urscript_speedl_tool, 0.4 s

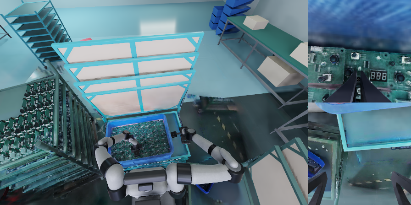R 227 1006 408, 2 100 3, -7 -3 100, 89. L -167 1203 325, 13 83 -55, -97 -1 -24, 5. Camera 1218, -1 79 62, 100 2 0

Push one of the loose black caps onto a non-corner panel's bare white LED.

speedl(in_tool([0.000, 0.000, 0.000, 0.00, 0.00, 0.00]), a=5) # right
rq_move(2) # right
speedl(in_tool([0.005, -0.016, -0.025, 0.00, 0.02, 0.03]), a=5) # left
rq_move(199) # left
